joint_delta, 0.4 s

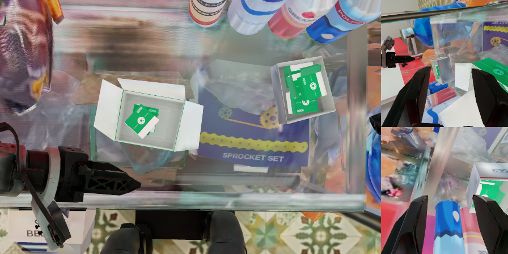R joints -129 -69 131 42 -99 -55 -53, 335 -302 116, 24 8 -97, -30 95 0, 43. L joints -109 76 -97 13 31 -75 16, 237 60 124, -10 -86 -49, 16 48 -86, 43. Camera 301 3 699, 1 -5 -100, 3 -100 5

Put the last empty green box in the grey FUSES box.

done
